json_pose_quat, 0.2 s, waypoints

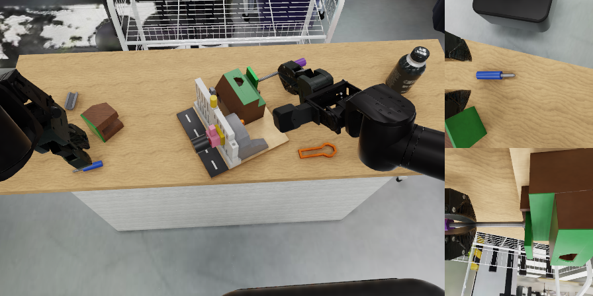R 676 -126 161, 81 32 -50, 45 20 87, 7. L 472 332 161, 5 -20 -98, 97 26 0, 35. Camera 136 55 827, 45 -2 -89, -5 -100 0
{"right": {"position": [0.676, -0.126, 0.161], "rotation": [0.285, 0.478, 0.722, 0.412], "gripper": 0.007}, "left": {"position": [0.472, 0.332, 0.161], "rotation": [0.081, 0.605, 0.789, -0.064], "gripper": 0.035}}

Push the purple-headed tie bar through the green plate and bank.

{"right": {"position": [0.667, -0.102, 0.162], "rotation": [0.242, 0.487, 0.753, 0.369], "gripper": 0.000}, "left": {"position": [0.472, 0.333, 0.162], "rotation": [0.082, 0.605, 0.789, -0.064]}}
